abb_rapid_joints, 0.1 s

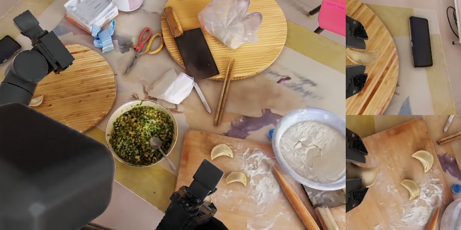R joints 30 -20 18 -140 -70 42 -80, 236 -167 97, 42 -16 -89, -35 -94 0, 27. L joints -22 14 -3 -78 66 27 82, 500 413 75, 16 57 -81, 89 -43 -12, 27. Camera 52 -149 995, 40 11 -91, 28 -96 0
T_ROB_R: MoveAbsJ [29.7,-20.4,18.0,-140.2,-69.7,41.8,-79.8], vmax, fine, tool0;
T_ROB_R: g_MoveTo 26.7;
T_ROB_L: MoveAbsJ [-22.2,14.4,-3.2,-78.2,66.0,26.7,82.3], vmax, fine, tool0;
T_ROB_L: g_MoveTo 27.4;

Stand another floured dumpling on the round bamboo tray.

T_ROB_R: MoveAbsJ [31.9,-17.1,22.1,-137.9,-61.0,36.3,-77.5], vmax, fine, tool0;
T_ROB_R: g_MoveTo 24.9;
T_ROB_L: MoveAbsJ [-25.6,13.0,-3.4,-71.2,63.6,23.3,81.8], vmax, fine, tool0;
T_ROB_L: g_MoveTo 25.3;
